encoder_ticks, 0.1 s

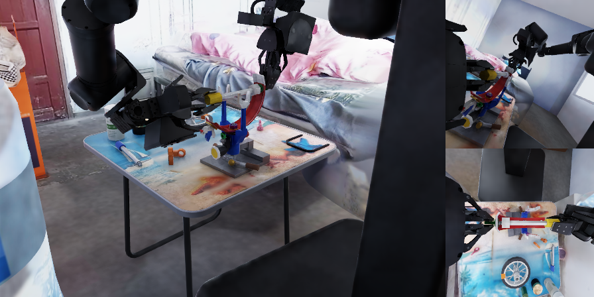R joints -67 -48 88 -127 -47 70 24, 338 -109 198, 1 24 -97, 100 -6 -1, 7. L joints -64 32 -126 -54 -37 -63 61, 352 71 187, -6 -100 0, -47 3 -88, 24. Camera -349 657 461, 69 -61 -40, -66 -75 0
1280,1497,3050,606,1512,2845,2325,7,1314,2412,615,1437,1628,1335,2747,24

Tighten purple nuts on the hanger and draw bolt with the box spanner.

1280,1497,3050,606,1512,2845,2324,0,1300,2467,645,1326,1546,1491,2749,0
